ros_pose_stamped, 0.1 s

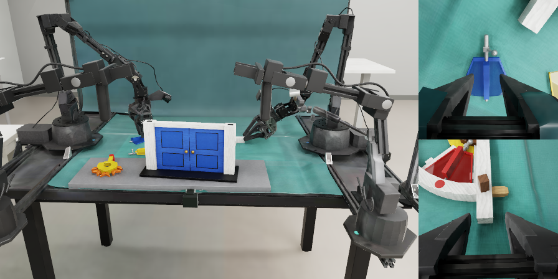R 30 -173 21, -1 82 -57, 100 1 0, 37. L 27 220 28, 0 -2 -100, -86 -52 1, 29. Camera -1175 -92 477, 93 4 -36, 5 -100 0
right_pose: {position: {x: 0.0301, y: -0.1729, z: 0.0207}, orientation: {x: -0.625, y: -0.630, z: -0.325, w: 0.328}}
right_gripper: {position: 0.0372}
left_pose: {position: {x: 0.0266, y: 0.2201, z: 0.0278}, orientation: {x: 0.871, y: -0.491, z: 0.003, w: 0.009}}
left_gripper: {position: 0.0286}

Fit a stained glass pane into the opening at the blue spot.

right_pose: {position: {x: 0.0272, y: -0.1648, z: 0.0203}, orientation: {x: -0.615, y: -0.634, z: -0.330, w: 0.333}}
right_gripper: {position: 0.0378}
left_pose: {position: {x: 0.0245, y: 0.2267, z: 0.0175}, orientation: {x: 0.869, y: -0.495, z: -0.004, w: 0.004}}
left_gripper: {position: 0.0277}
